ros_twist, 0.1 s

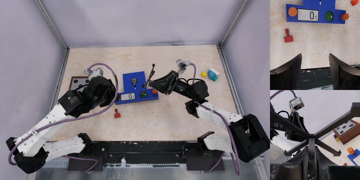R 237 -39 310, 32 90 28, 78 -8 -62, 10. L 195 142 256, 66 -24 -71, 12 -90 42, 50. Camera -169 10 967, 49 4 -87, 0 -100 -4

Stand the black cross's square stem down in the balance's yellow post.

right_twist: {linear: {x: 0.000, y: 0.000, z: 0.000}, angular: {x: 0.00, y: 0.00, z: 0.00}}
right_gripper: {position: 0.000}
left_twist: {linear: {x: 0.019, y: -0.032, z: 0.064}, angular: {x: -0.44, y: 0.24, z: -0.37}}
left_gripper: {position: 0.050}
